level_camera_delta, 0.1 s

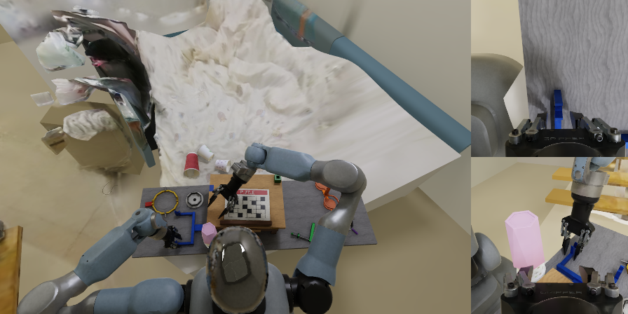R -107 1034 422, -60 59 -55, -67 2 75, 69. L -272 1203 342, 25 97 2, -3 -1 100, 34. Camera 1296, -1 83 56, 100 2 0

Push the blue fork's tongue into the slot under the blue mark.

R500500500500500500501 L501503498499500499466
